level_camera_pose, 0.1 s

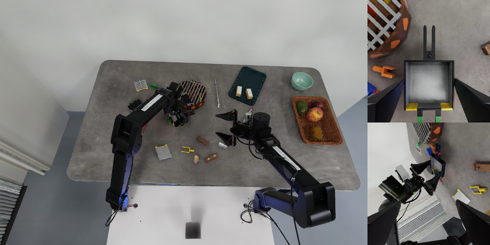R 164 786 432, -81 36 46, 10 86 -49, 87. L -10 905 545, 27 95 17, 40 5 -92, 76. Camera 979, 2 87 49, 100 -2 0
R541697358419536546510586451087 L498726386527595517540505408076

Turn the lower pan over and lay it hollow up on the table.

R541697358419536546510586451088 L500730380530595510529501404035
